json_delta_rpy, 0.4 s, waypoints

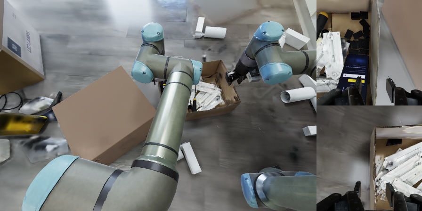R 501 -311 163, 0 0 -100, 15 99 0, 46. L 631 50 181, 0 0 -100, 15 99 0, 46. Camera 215 137 862, 39 -5 -92, -31 -95 -8

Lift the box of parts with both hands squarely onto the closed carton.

{"right": {"position": {"x": -0.5, "y": 0.0, "z": -51.9}, "rotation": {"roll": 0.1, "pitch": 0.2, "yaw": 0.0}}, "left": {"position": {"x": -1.0, "y": 0.2, "z": -65.3}, "grip": 0.53}}
